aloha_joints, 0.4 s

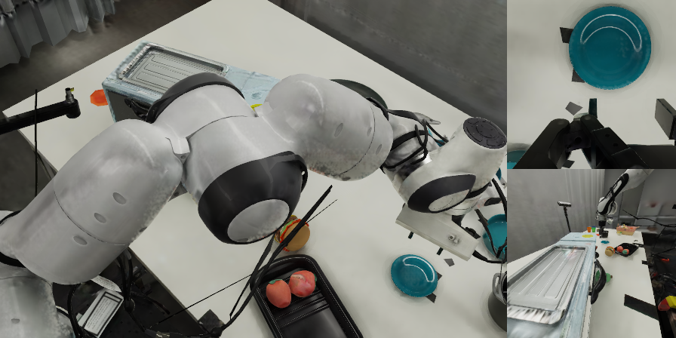R joints -22 48 -1 -85 3 135 -32, 663 -277 74, 2 1 -100, -14 99 1, 60. Camera 29 -393 982, 45 44 -78, 70 -72 0
[-0.385, 0.840, -0.022, -1.479, 0.053, 2.356, -0.560, 0.68]

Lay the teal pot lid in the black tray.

[-0.384, 0.914, -0.028, -1.385, 0.037, 2.314, -0.572, 0.67]
